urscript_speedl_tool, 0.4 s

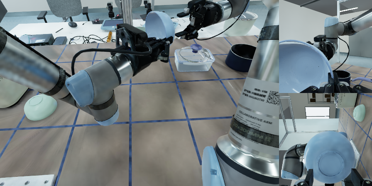R 135 217 530, -88 5 -47, 5 100 2, 66. L 86 222 433, 75 -4 66, 66 -1 -75, 3. Camera 535, -2 73 69, 100 3 0

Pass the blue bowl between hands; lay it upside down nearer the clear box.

speedl(in_tool([0.003, -0.001, 0.021, 0.00, 0.00, 0.00]), a=5) # right
rq_move(63) # right
speedl(in_tool([-0.001, 0.001, 0.001, 0.00, 0.00, 0.00]), a=5) # left
rq_move(255) # left
